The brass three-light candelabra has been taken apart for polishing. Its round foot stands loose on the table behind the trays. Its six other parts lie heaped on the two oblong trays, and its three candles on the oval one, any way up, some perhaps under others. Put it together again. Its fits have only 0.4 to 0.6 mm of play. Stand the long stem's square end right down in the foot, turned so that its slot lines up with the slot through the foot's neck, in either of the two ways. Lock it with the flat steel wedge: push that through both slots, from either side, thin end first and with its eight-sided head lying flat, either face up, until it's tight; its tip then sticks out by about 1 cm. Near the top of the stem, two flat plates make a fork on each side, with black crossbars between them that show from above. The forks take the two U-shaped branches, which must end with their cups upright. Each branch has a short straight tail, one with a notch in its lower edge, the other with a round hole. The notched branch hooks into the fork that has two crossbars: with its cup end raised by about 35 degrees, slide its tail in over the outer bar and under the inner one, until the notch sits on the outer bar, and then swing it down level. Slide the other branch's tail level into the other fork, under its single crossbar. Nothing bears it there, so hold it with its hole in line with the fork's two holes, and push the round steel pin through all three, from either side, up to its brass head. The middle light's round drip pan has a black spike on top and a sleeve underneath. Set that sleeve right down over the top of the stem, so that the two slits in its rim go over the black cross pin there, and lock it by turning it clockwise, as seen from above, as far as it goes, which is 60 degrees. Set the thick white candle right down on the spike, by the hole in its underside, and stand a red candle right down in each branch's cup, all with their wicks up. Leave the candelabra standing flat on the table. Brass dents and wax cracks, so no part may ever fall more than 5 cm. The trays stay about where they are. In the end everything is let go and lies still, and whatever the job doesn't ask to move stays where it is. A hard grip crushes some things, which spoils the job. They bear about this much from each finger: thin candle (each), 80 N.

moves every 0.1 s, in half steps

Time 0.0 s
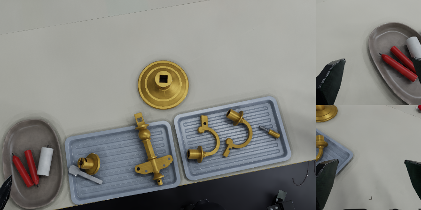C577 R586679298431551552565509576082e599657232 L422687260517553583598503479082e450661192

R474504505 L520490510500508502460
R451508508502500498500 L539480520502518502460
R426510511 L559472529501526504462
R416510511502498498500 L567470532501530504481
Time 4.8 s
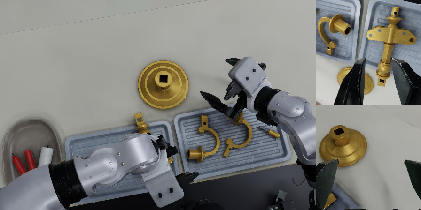C577 R531687307432550553562502578082e580672246 L503687268516598510411519459031e453641243

L483524515507512516500
L489514514506508511500
L491510512506506509500
L493510513507506507500
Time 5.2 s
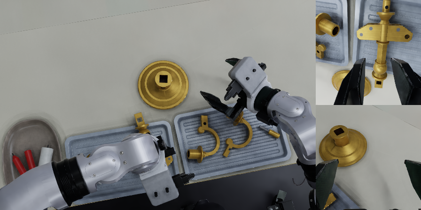C577 R531687307432550553562502578082e580672246 L500691269511599511408514464031e454641244

L491510512506506509500e505486507
L491512512506506509500e507486507
L491512512506506509500
L492510511505504507500
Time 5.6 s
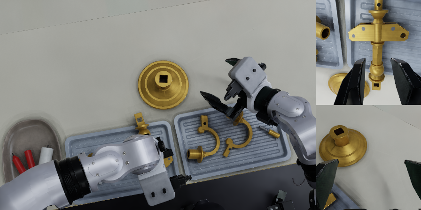C577 R531687307432550553562502578082e580672246 L499693269506599512406510467031e454640244

L497502514505504503500
L500498512
L501496513
L502496511
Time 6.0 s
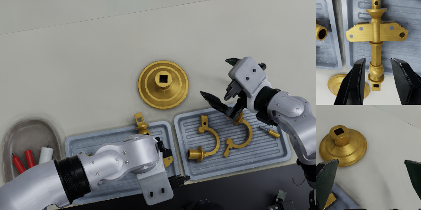C577 R531687307432550553562502578082e580672246 L498694269506599512406509468031e454640244

L502496511
L502496511
L500496508
L501496506
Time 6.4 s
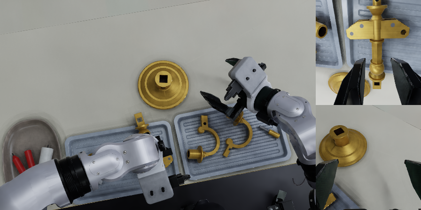C577 R531687307432550553562502578082e580672246 L498693270506599513405509469031e454640244

L501498504
hold
hold
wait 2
L500508502505498505500
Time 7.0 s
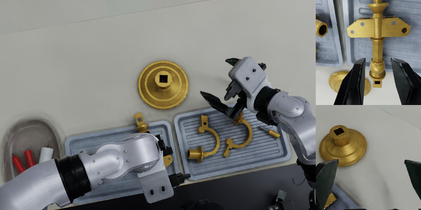C577 R531687307432550553562502578082e580672246 L498693271505599514405509469031e455640245

L499518504511498508500
L499528506514496511500
L497532504514498511500
L497526504511498508500
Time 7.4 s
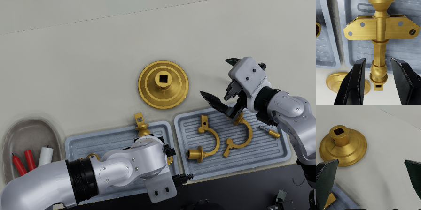C577 R531687307432550553562502578082e580672246 L499698272500598522406507468031e456643246

L495522503507498506500
L498520502
L498520502
L498518502502498502500
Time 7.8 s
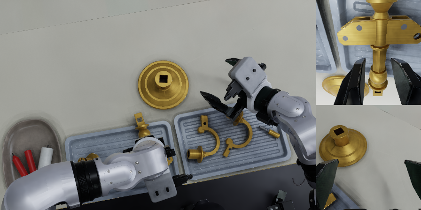C577 R531687307432550553562502578082e580672246 L498701273498597524406506467031e457645246

L498518502
L500518502
L498516502
L498510500
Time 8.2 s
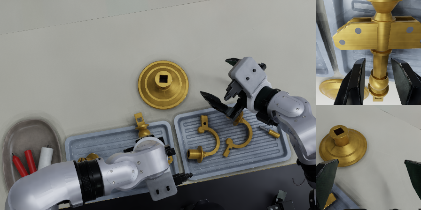C577 R531687307432550553562502578082e580672246 L498703274497597525406505467031e458646246

L498506498
L501504496498502500491
L501504496498502500491
L501502496498500500478
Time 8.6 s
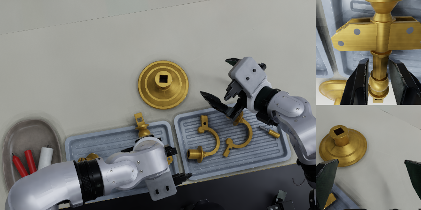C577 R531687307432550553562502578082e580672246 L498703274497597525406505467019e457646246

L500502498498500500482
L500500498500500500491
L500502498500500500491
L500500498500500500491
hold
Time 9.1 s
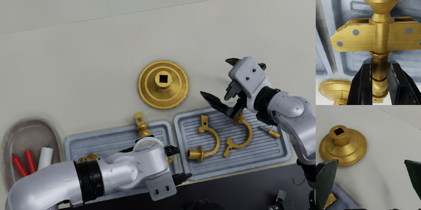C577 R531687307432550553562502578082e580672246 L498703274497597525406505467015e457646246

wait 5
L500486498
L500474498
L497452504501496496490
L497434514504492493490
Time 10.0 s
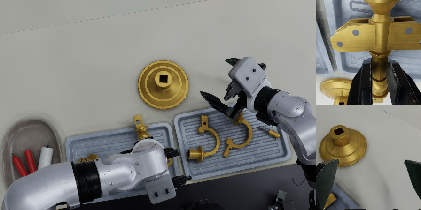C577 R531687307432550553562502578082e580672246 L497700272497597523406505466015e456644245

L492436519506484483490
L490448516507480477490
L485462521508472469490
L491468525511470466490
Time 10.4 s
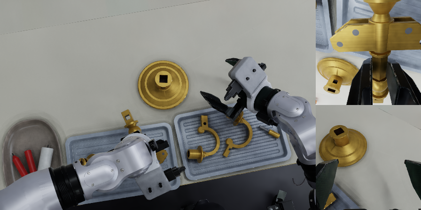C577 R531687307432550553562502578082e580672246 L494693274505597525412516455015e451641241

L490472529512468464490
L492472531514468464490
L492472531512468464490
L494470531511466466490
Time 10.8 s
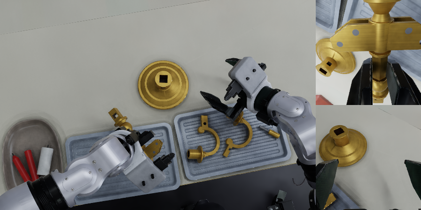C577 R531687307432550553562502578082e580672246 L492691277518594530427533440015e447641234

L495468534513466466490
L495468536514466464490
L495468536514466464490
L495466536514466464490
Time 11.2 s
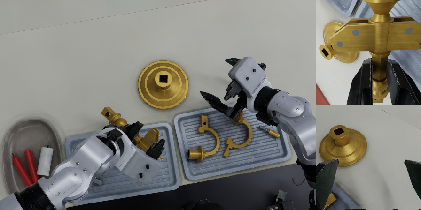C577 R531687307432550553562502578082e580672246 L491689279528589536445546430015e445641230

L494466540515464466490
L494466540515464466490
L496466538515466466490
L497464536516466464490
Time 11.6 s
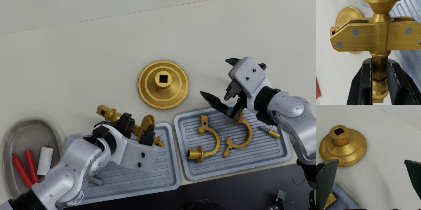C577 R531687307432550553562502578082e580672246 L490687284536581547473557422015e444642227

L498464538516466464490
L500462539515466466490
L502462539515466466490
L504462538515466466490
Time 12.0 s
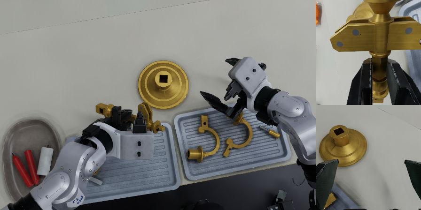C577 R531687307432550553562502578082e580672246 L490685288539572558501562422015e444645226

L504462538515466466490
L504460540515466466490
L506460540517466467490
L506460538517466467490e513538507
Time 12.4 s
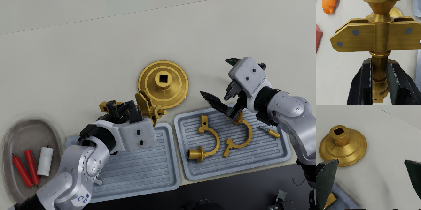C577 R531687307432550553562502578082e580672246 L491683292540562568528562427015e445649226

L506460538517466467490e516542510
L506456540517464467490
L506454542517464469490
L508456538517466469490
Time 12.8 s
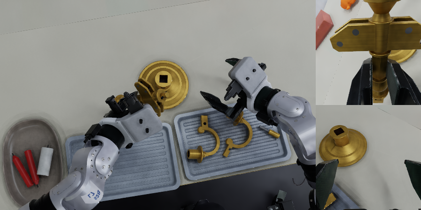C577 R531687307432550553562502578082e580672246 L493680297536552577553557437015e449658228

L509460537517466469490
L509460537517464469490
L511458537515464468490
L509460537514464470490
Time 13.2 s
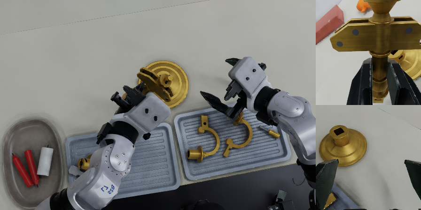C577 R531687307432550553562502578082e580672246 L497677301529543586574547452015e457666231

L509464537514464470490
L509466535514464470490
L513466535515464468490
L513464535515464468490
